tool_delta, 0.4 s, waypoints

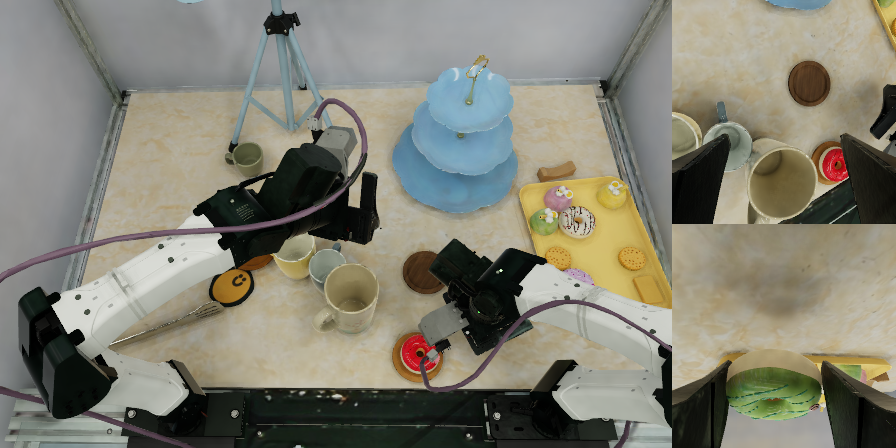R 253 905 341, 13 97 21, -43 -13 89, 64. L -4 734 429, 50 64 58, 86 -30 -42, 82. Camera 979, -3 87 49, 100 4 0

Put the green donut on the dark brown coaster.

R571484472494487455497 L452579564518472499499
